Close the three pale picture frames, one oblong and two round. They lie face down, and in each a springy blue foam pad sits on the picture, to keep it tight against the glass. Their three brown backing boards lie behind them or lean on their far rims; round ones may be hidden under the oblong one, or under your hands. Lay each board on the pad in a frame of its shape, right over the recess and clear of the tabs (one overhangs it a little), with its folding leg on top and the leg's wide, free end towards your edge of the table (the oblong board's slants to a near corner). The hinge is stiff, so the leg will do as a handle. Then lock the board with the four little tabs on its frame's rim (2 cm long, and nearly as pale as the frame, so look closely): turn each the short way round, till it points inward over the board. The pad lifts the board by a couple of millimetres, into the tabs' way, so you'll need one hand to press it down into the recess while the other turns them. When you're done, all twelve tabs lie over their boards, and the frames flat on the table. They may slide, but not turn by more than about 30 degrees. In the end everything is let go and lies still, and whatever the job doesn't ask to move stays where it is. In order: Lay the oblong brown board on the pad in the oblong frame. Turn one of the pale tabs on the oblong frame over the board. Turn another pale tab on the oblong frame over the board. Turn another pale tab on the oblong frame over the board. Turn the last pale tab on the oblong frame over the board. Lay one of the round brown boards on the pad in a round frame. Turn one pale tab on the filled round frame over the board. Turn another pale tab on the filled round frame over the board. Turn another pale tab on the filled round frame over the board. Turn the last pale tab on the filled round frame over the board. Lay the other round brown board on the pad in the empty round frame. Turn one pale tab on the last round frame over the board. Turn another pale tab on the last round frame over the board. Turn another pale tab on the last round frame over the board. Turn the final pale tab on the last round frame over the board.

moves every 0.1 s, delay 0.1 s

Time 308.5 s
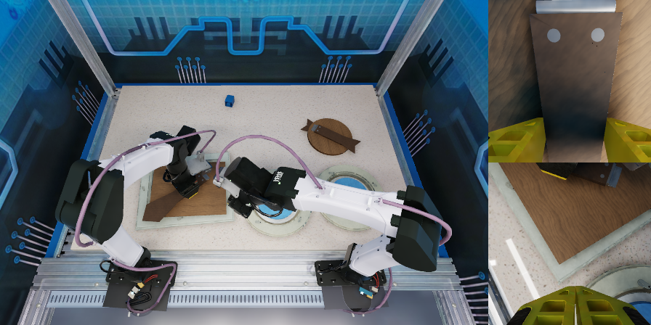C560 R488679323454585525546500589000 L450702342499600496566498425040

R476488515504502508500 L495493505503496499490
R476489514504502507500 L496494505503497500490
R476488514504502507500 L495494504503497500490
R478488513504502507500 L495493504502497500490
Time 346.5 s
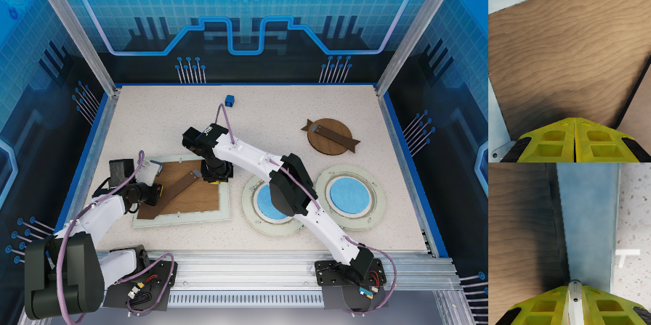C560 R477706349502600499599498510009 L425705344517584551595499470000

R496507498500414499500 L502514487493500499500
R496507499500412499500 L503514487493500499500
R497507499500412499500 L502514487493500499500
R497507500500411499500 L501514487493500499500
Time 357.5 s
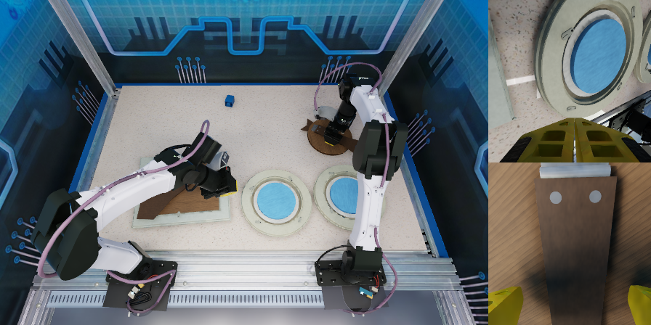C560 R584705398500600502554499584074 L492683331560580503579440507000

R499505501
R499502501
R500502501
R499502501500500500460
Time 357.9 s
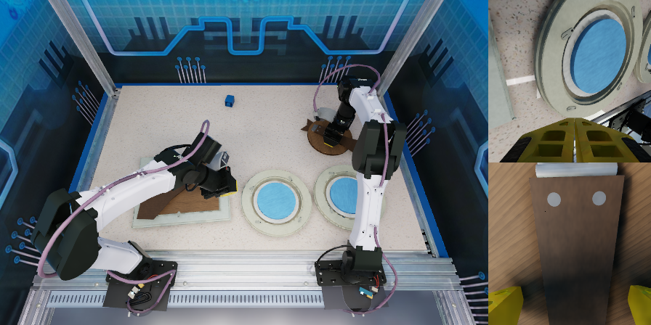C560 R584707398500600501554499584074 L492683331560580503579440507000

R500502501500500500460
R500502501500500500460
R500503499499500500461
R500503499499500500462
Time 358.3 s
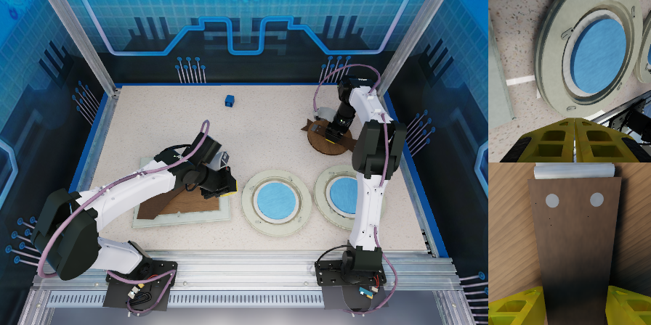C560 R583707399500600502554499584039 L492683331560580503579440507000

R500502499499500500462
R500489499
R500475499
R497464496499501500490
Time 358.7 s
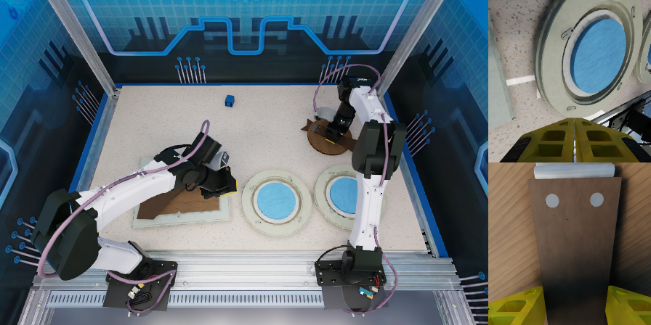C560 R583707399499600501554499584039 L492683331560580503579440507000

R495454490499502500490
R486454476499506500490
R478458465498509500490
R476459465499509500490
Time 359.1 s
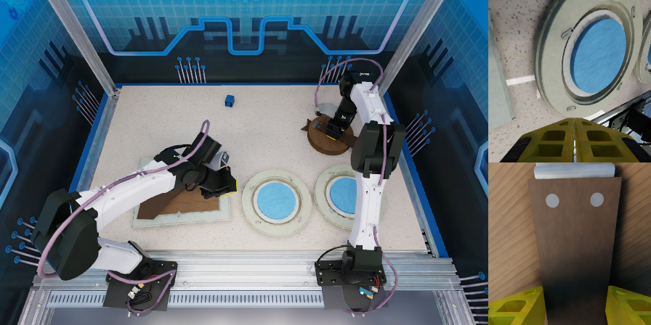C560 R583703397499600498558502582039 L492683331560580503579440507000

R471451471504510499490
R470450472507511499490
R474455472506511499490
R474459474507512499490
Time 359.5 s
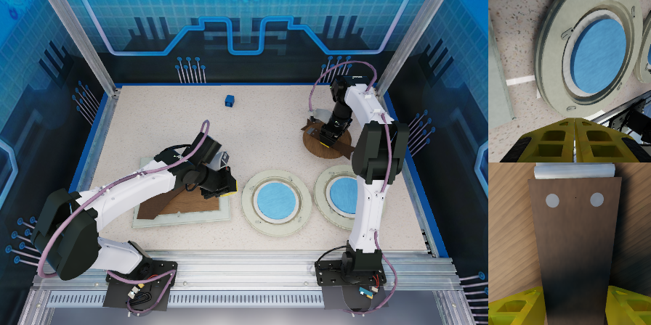C560 R575698386499600493565506576039 L492683331560580503579440507000

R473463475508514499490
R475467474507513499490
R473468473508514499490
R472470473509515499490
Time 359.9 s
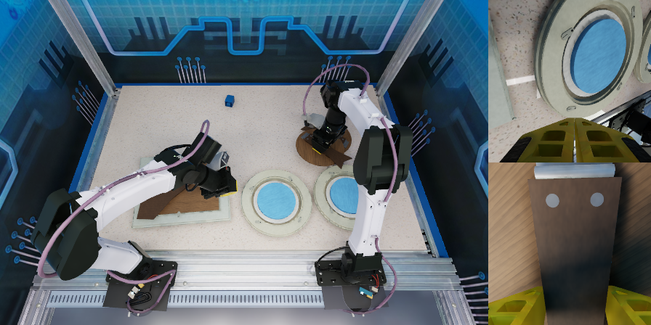C560 R566694376500600492573506568039 L492683331560580503579440507000

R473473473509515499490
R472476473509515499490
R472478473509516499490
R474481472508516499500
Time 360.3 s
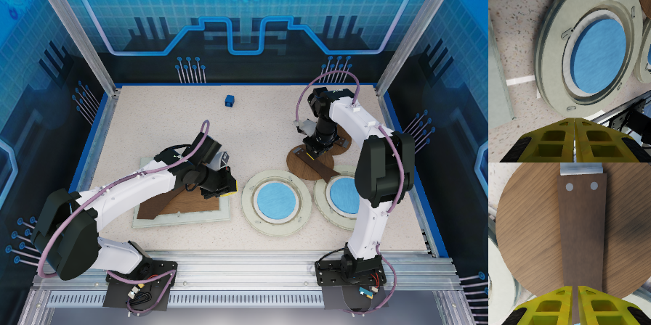C560 R556693365501600492583504556000 L492683331560580503579440507000

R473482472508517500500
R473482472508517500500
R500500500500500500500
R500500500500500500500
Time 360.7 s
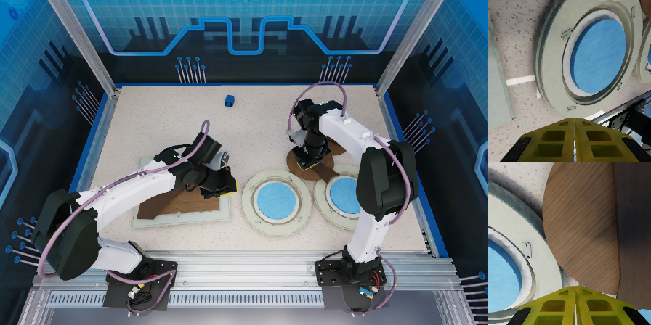C560 R548693356502600492588502547000 L492683331560580503579440507000

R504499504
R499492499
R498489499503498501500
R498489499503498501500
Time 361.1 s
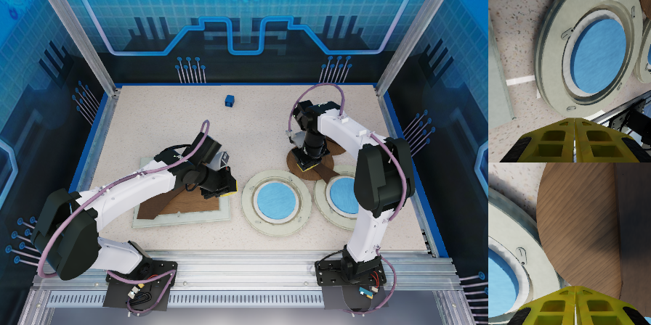C560 R550696357502599490589503546000 L492683331560580503579440507000

R502489505503496500540
R507489512503493499540
R511490518502490499540
R514490522502489498536
R518492519500489497527
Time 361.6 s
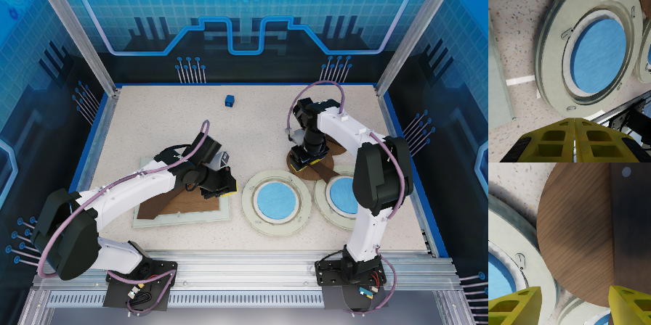C560 R550696362501600492586503551064 L492683331560580503579440507000

R518491514499490496510
R517490510499490496500
R514490504499492496500
R513490502498493496500
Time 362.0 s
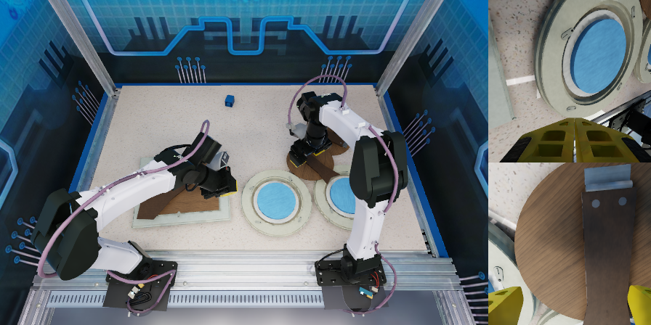C560 R552696367501600493583503556073 L492683331560580503579440507000

R513490502498494496500
R514491504498494496500
R515491504498494495500
R515491504498494495500
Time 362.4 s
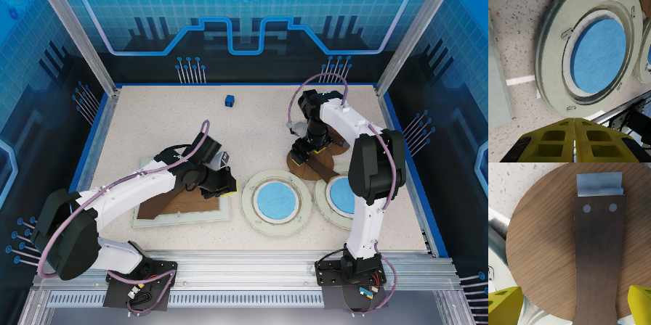C560 R554696369502600492580503560073 L492683331560580503579440507000

R513490502499495496500
R511490499499496496500
R510490497499497496500
R509490497499498497500
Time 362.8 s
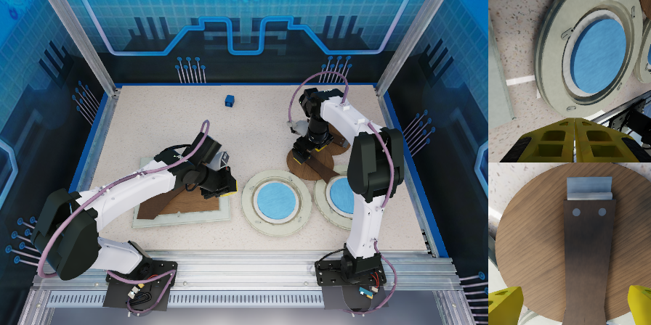C560 R555696370504600492579502562073 L492683331560580503579440507000

R509490497499498497500
R509490497499498497500
R508491497499499497500
R505493498
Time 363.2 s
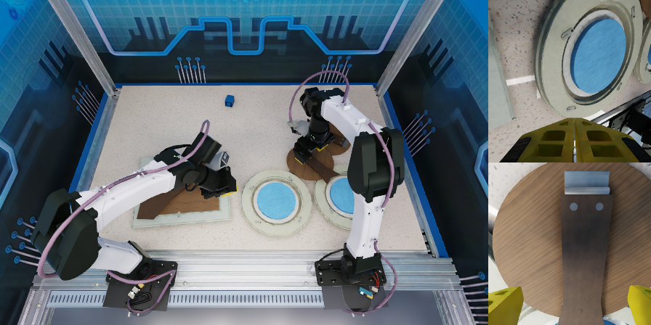C560 R556695370505599491578502563073 L492683331560580503579440507000

R503495498
R501497499
R500498500
R500498501
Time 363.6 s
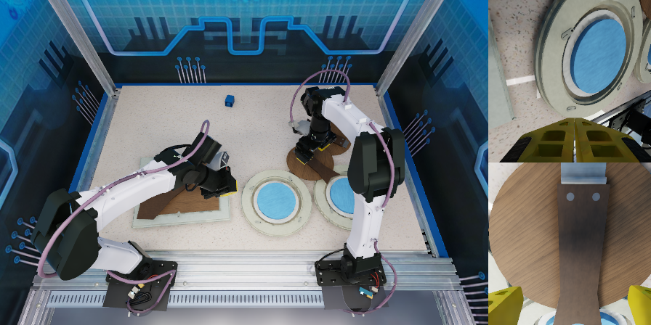C560 R557694369507599490577501563073 L492683331560580503579440507000

R499498501
R499498501
R499498501
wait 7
R503508500499502502500
R506515500497503503500
R507517499497503503500
R504523499497502503500
R498527498497500503500
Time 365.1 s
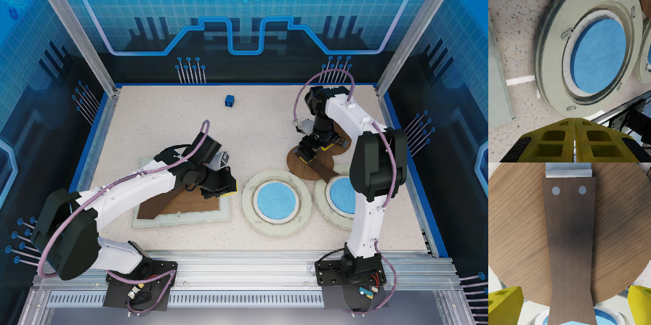C560 R561695370507599489580501560073 L492683331560580503579440507000

R495528498497500503500
R495527499498499503500
R495528500498499503500
R496527499497499502500
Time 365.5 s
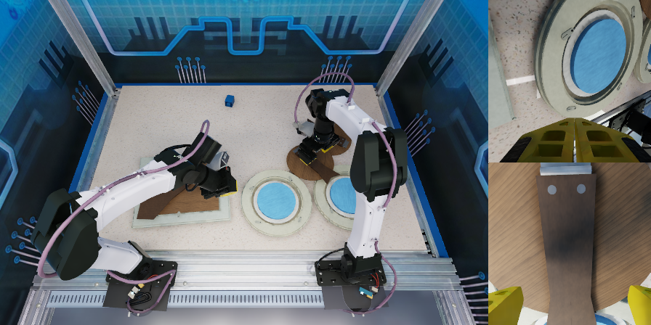C560 R561697370506599489580502560073 L492683331560580503579440507000

R496525499497499502500
R496526499497499502500
R496528498496499502500
R496529497496499502500
